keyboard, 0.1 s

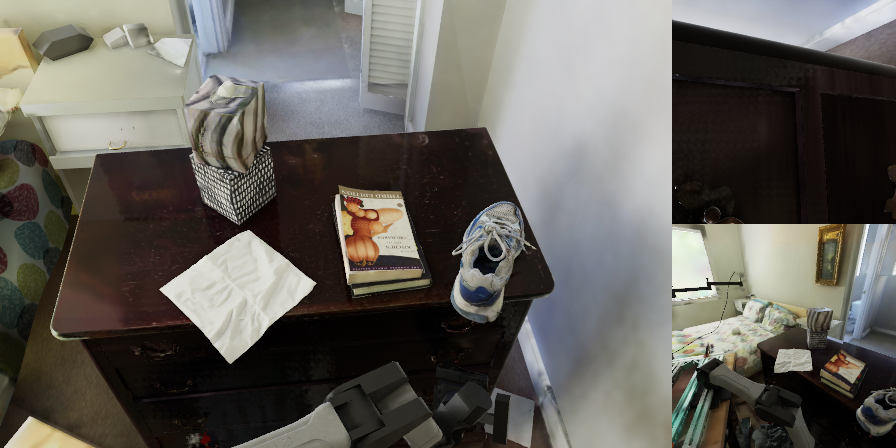R 233 1118 579, 40 48 78, 1 85 -53, 59. Camera 860, 0 74 67, 100 0 0

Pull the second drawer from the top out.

> a2 w2
